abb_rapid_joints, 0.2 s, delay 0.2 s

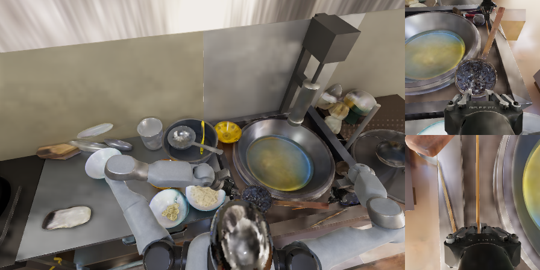R joints -138 -24 61 57 19 34 -63, 383 -640 56, -9 10 -99, 98 20 -7, 7. L joints 140 51 -93 -119 -93 31 2, 364 -90 205, 11 -63 -77, -98 -17 0, 31. Camera -118 74 1267, 63 3 -77, 4 -100 -1
T_ROB_R: MoveAbsJ [-138.2,-23.7,61.5,56.6,19.5,33.6,-63.3], vmax, fine, tool0;
T_ROB_R: g_MoveTo 7.1;
T_ROB_L: MoveAbsJ [140.4,50.9,-92.8,-119.3,-93.2,30.8,1.7], vmax, fine, tool0;
T_ROB_L: g_MoveTo 30.8;

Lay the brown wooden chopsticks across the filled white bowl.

T_ROB_R: MoveAbsJ [-137.4,-22.7,63.5,56.9,18.8,33.5,-65.6], vmax, fine, tool0;
T_ROB_R: g_MoveTo 0.0;
T_ROB_L: g_MoveTo 31.3;
